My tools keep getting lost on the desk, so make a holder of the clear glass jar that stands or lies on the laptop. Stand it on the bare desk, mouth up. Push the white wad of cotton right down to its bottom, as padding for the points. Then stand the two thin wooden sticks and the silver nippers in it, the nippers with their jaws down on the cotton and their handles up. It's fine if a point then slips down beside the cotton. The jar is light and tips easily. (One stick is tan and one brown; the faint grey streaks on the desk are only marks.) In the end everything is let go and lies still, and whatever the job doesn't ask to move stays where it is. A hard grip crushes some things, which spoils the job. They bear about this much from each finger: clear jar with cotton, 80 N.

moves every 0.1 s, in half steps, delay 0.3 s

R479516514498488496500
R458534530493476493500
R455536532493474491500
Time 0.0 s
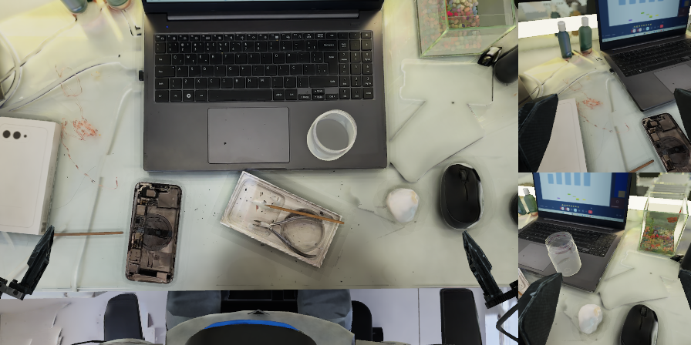C584 R571672254462526589593507537083e570684184 L432675256537527589593496463083e430693196

R449540535493470487500
R445544537493468487500
R451538532493470489500
R449542533493470489500
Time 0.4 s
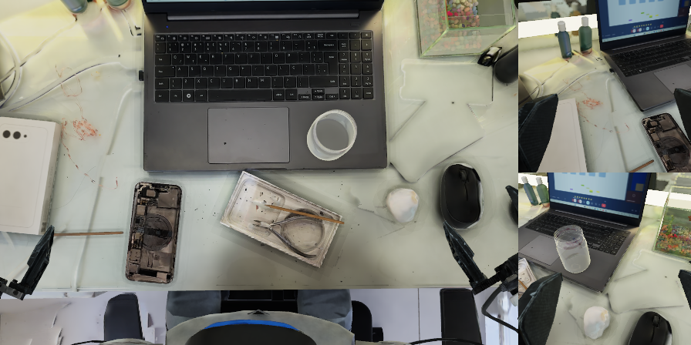C584 R564678258452531582587506549083e572685188 L432675256537527589593496463083e430693196

R447544535493470489500
R453540534495472488500
R453540534493472489500
R453540534493472489500
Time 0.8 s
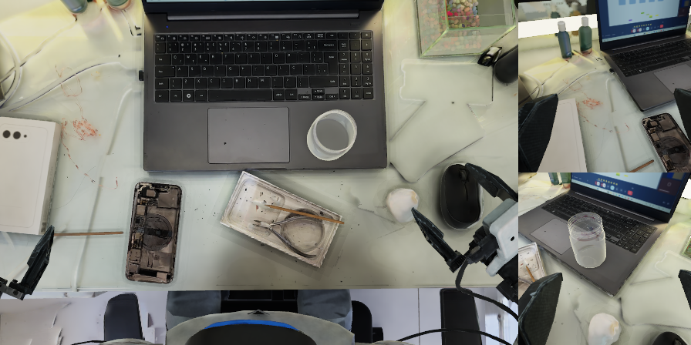C584 R554686265438538568575503566083e575685195 L432675256537527589593496463083e430693196

R455538532493474489500
R472526519495484492500
R477520514497488494500
R479516516499488494500
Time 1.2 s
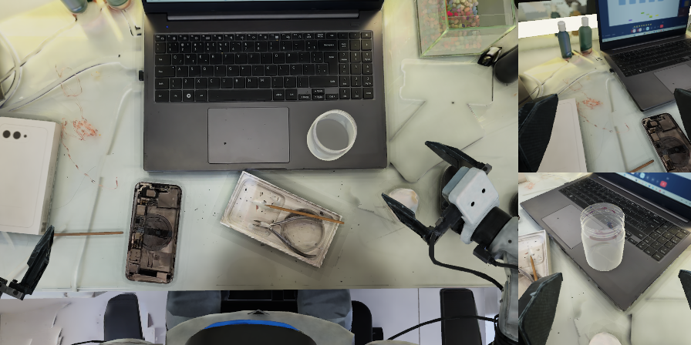C584 R546691271430543557564502577083e577685201 L432675256537527589593496463083e430693196

R479514518501486492500
R483512516501488494500
R485510511499490494500
R487506511502492496500
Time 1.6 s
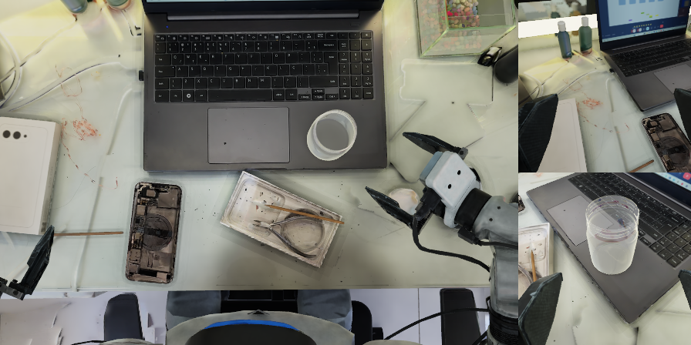C584 R543695273428547551559503581083e578685206 L432675256537527589593496463083e430693196

R487504509502492496500
R489502511502492496500
R489502511502492496500
R491500509504494496500
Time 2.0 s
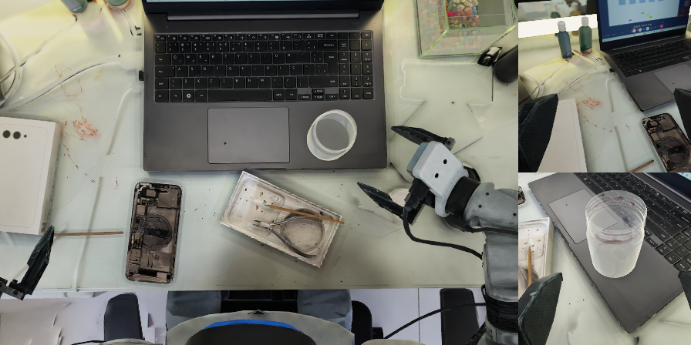C584 R540698275426549547555503584083e578684210 L432675256537527589593496463083e430693196

R494498505504496498500
R496494504504496498500
R498490504
R498490504506498497500
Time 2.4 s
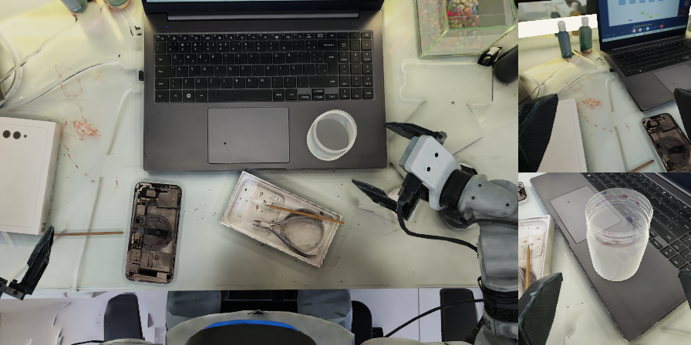C584 R539699276425550544552504585083e578684212 L432675256537527589593496463083e430693196

R500490504506498497500
R500490504506498497500
R498490504
R500494502
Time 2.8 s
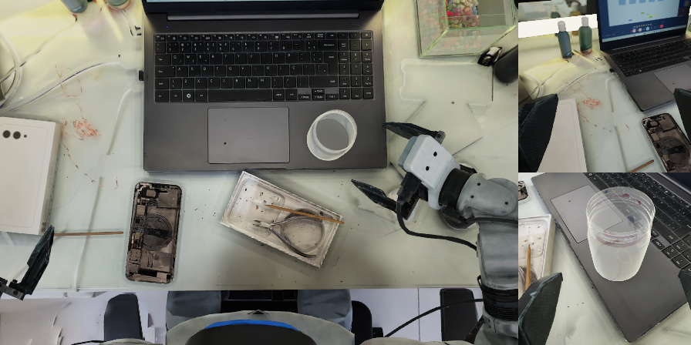C584 R539699276425550543552504586083e578684212 L432675256537527589593496463083e430693196

R500496500
hold
hold
hold
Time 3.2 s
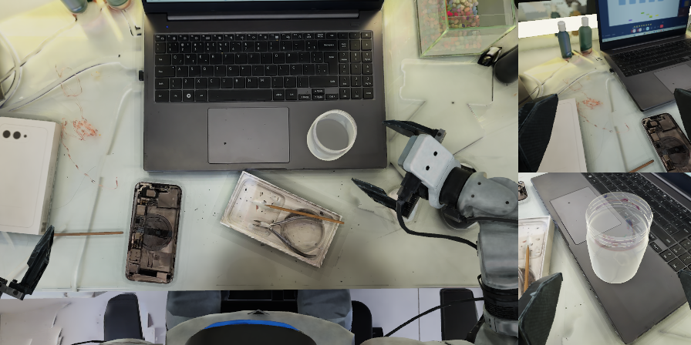C584 R539698276425550544551501586083e578684213 L432675256537527589593496463083e430693196

hold
R481510512
R462520523
R448530529
R446538527
R452534522
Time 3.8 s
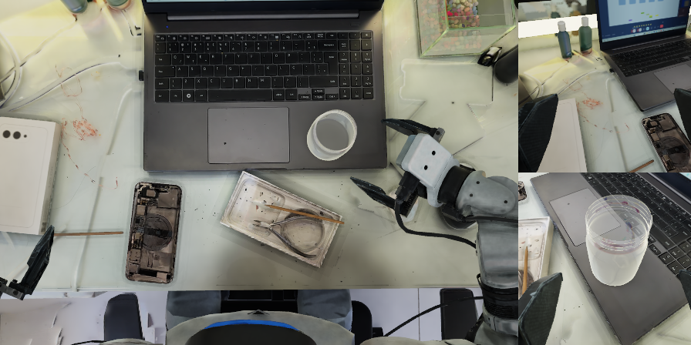C584 R536698278425549544551500586083e578685215 L432675256537527589593496463083e430693196

R460532520
R473526514
R479520512
R489512507498502500463
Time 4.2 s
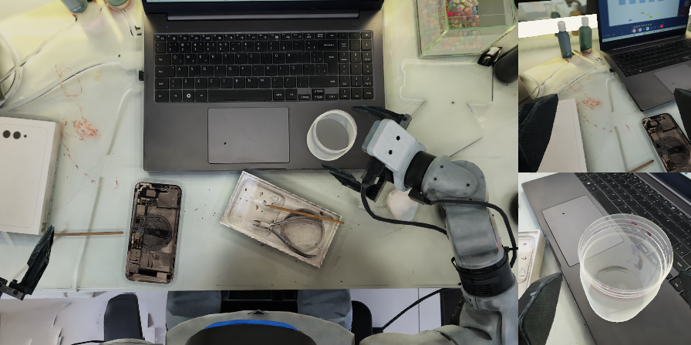C584 R527704283425549544550500586083e575689221 L432675256537527589593496463083e430693196

R494506503498502500463
R496504500498502500477
R496504500498500500484
R496502500498500500484
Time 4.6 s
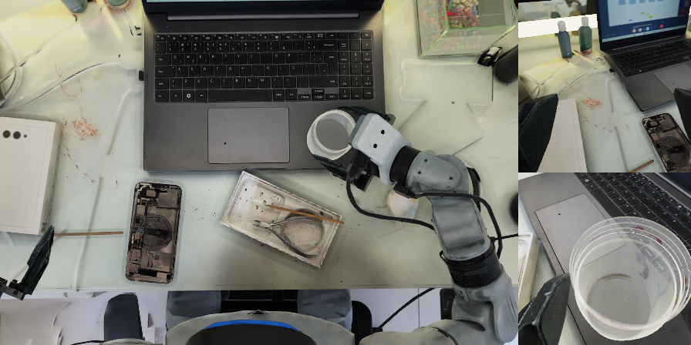C584 R525705284425550544551501586063e573690222 L432675256537527589593496463083e430693196

R496504500498500500484
R496482500
R498462498
R473436484498486502490
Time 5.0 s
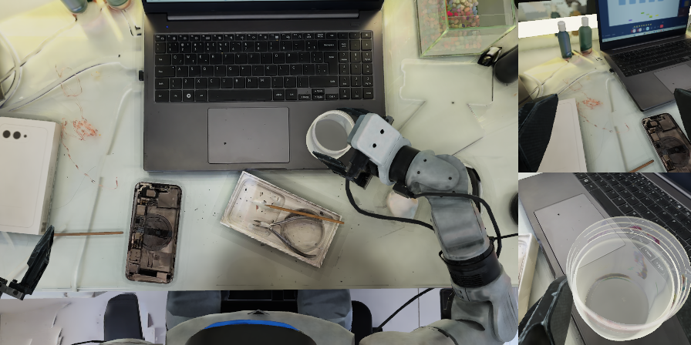C584 R525705284426550544551501586063e573689223 L432675256537527589593496463083e430693196

R447420472500474504490
R428440460500464502490
R424468454498460500490
R443490463496470500490
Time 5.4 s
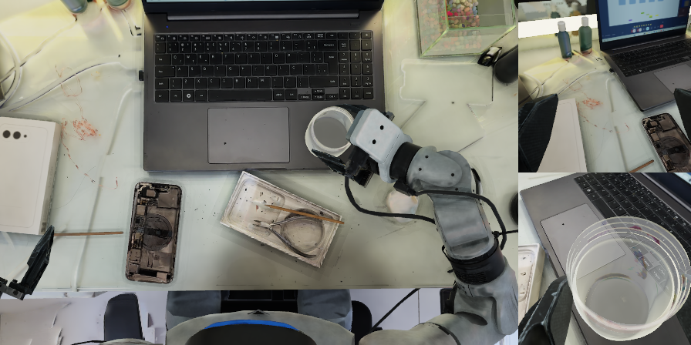C584 R520695282422550538544500590063e573687228 L432675256537527589593496463083e430693196

R439500463496468500490
R432502462496466502490
R441500467500470502490
R443508467500470500490
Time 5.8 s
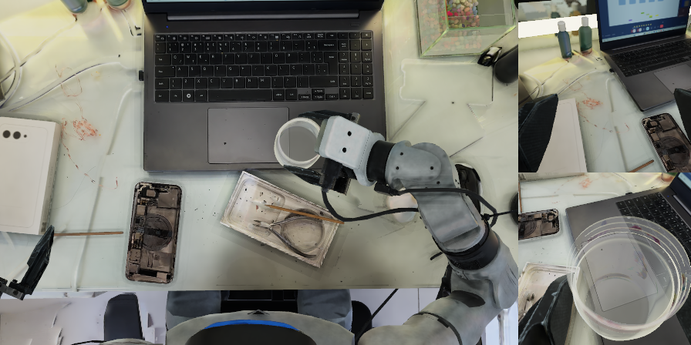C584 R511692277417551524529501596063e571685235 L432675256537527589593496463083e430693196

R437512465500466500490
R443508473502470500490
R448518474500472500490
R445520473502472500490
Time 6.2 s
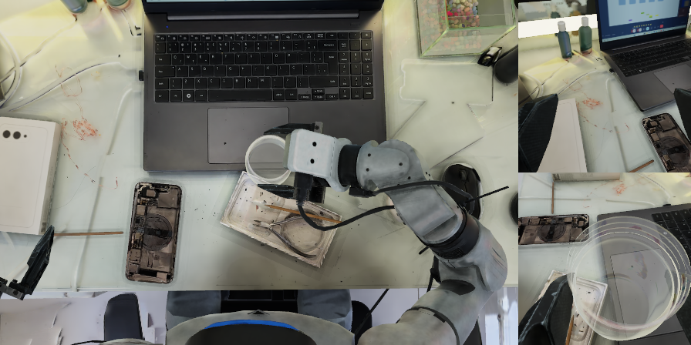C584 R498693270414550505506502600063e566686240 L432675256537527589593496463083e430693196

R445518473502470502490
R456518478502476500490
R467518485502482500490
R471518489502484500490
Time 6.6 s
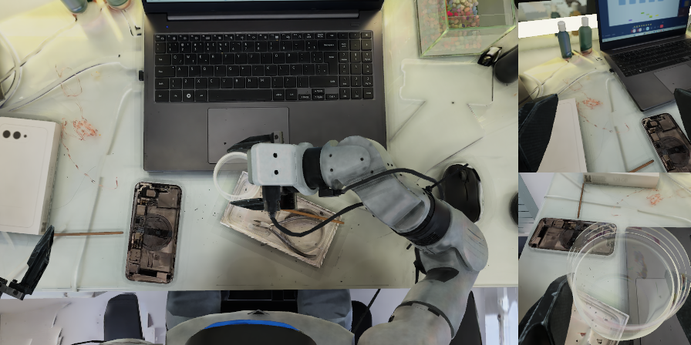C584 R490696266414550492492502600063e562687244 L432675256537527589593496463083e430693196

R477514490502488502490
R479508492502490502490
R483504493502490502490
R485506493502490502490
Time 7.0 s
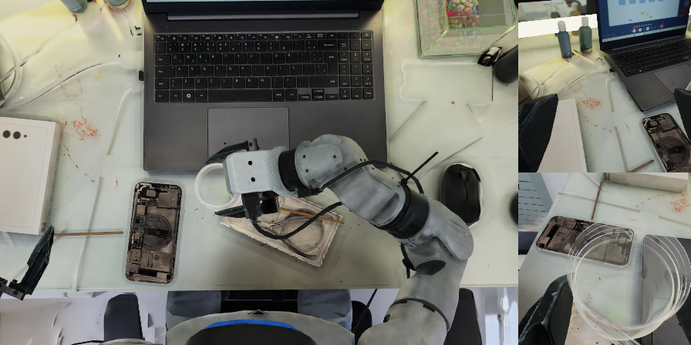C584 R485700263415550484483503598063e558688246 L432675256537527589593496463083e430693196

R485504493502492502490
R483504493502492502490
R486502495502492502490
R490498497502494502490
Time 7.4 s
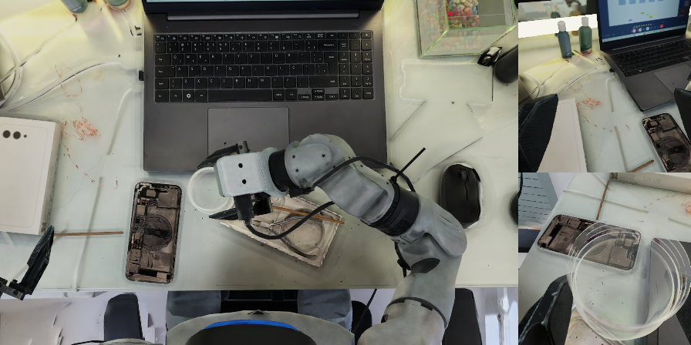C584 R483702262416550480479502598063e556688246 L432675256537527589593496463083e430693196

R494496499
R496494498
R496494498
R496494498
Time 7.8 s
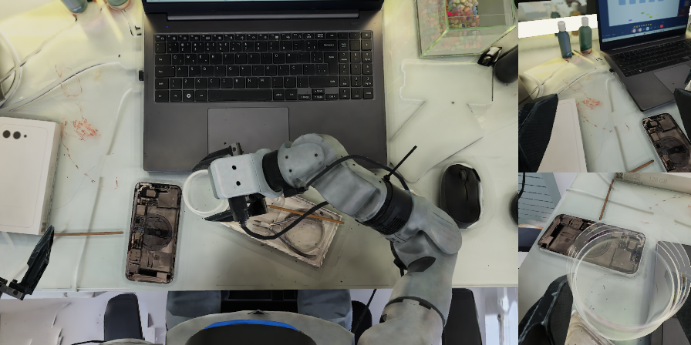C584 R481703262416550478477503597063e555689247 L432675256537527589593496463083e430693196

R496494500
R498496500
hold
hold
hold
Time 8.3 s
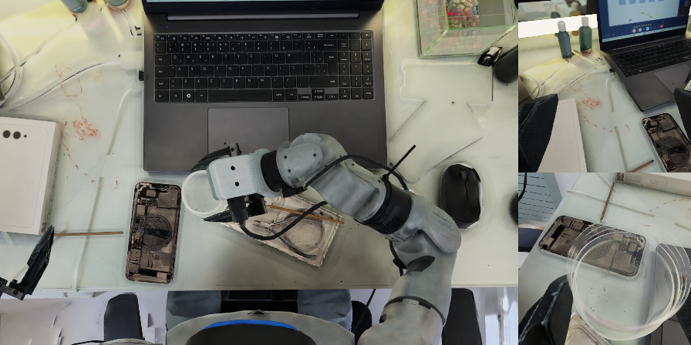C584 R481702261416550478476502597063e555688247 L432675256537527589593496463083e430693196

R496504502
R492506503
R492508503
R494510503
R498512502
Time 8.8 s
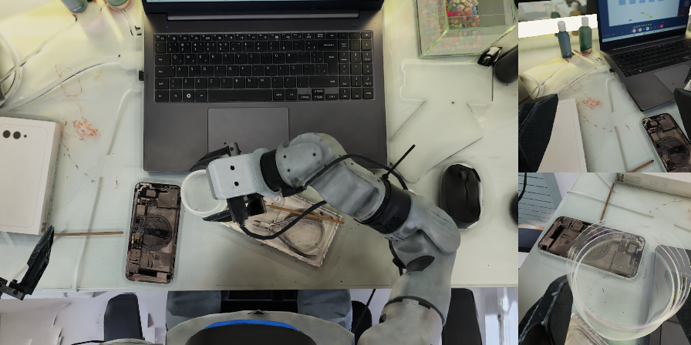C584 R480702262416550478475502597063e555689247 L432675256537527589593496463083e430693196

R498512500
R500514500
R500516500
R500514500
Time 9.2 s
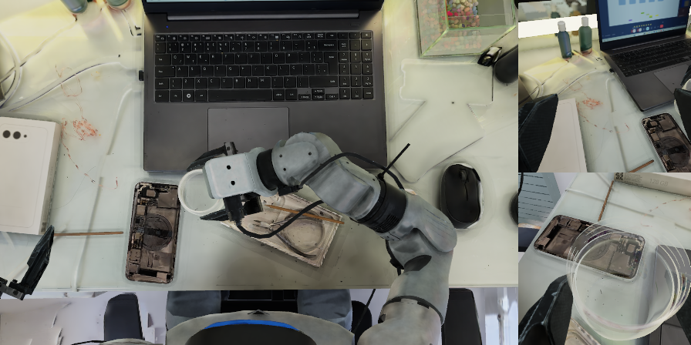C584 R480704262416550478475502597063e554689247 L432675256537527589593496463083e430693196

R500514498
R500514498
R500512498
R500512498
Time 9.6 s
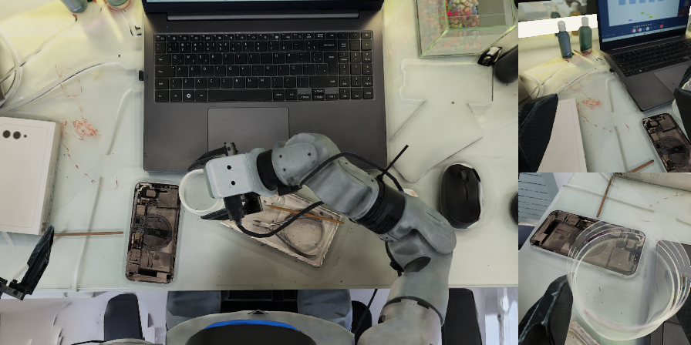C584 R480706262416550478475501597063e554690246 L432675256537527589593496463083e430693196

R500514498
R500514498
R500514498
R500518498
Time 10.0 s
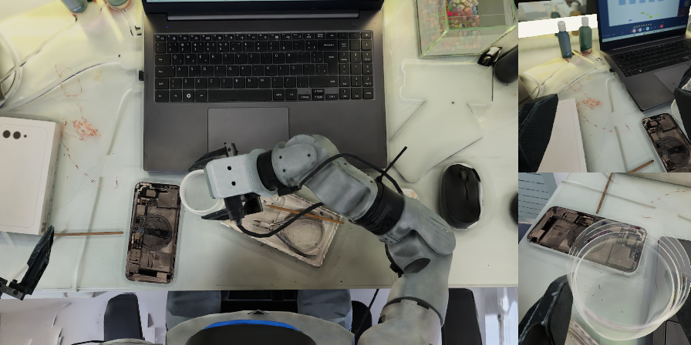C584 R480708262416550478476501597063e554691245 L432675256537527589593496463083e430693196

R500500500500500500490
R500500500500500500490
hold
hold
